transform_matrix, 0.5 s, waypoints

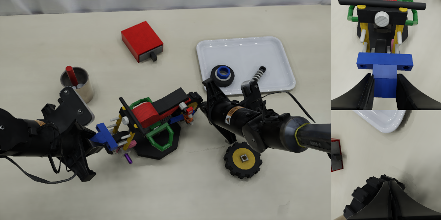R 362 -118 66, 63 33 -70, -59 -39 -71, 0. L 235 132 157, 29 -49 -83, -85 -53 2, 25. Camera -6 20 737, 47 -5 -88, -4 -100 4
right matrix: 0.507 -0.590 0.628 0.362 -0.861 -0.387 0.330 -0.118 0.049 -0.708 -0.704 0.066; gripper: 0.000
left matrix: 0.446 -0.848 0.286 0.235 -0.694 -0.530 -0.487 0.132 0.565 0.019 -0.825 0.157; gripper: 0.025

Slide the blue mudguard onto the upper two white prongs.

right matrix: 0.505 -0.591 0.629 0.362 -0.862 -0.386 0.330 -0.118 0.047 -0.708 -0.704 0.066
left matrix: 0.438 -0.846 0.303 0.241 -0.695 -0.533 -0.483 0.133 0.570 0.001 -0.821 0.161; gripper: 0.000
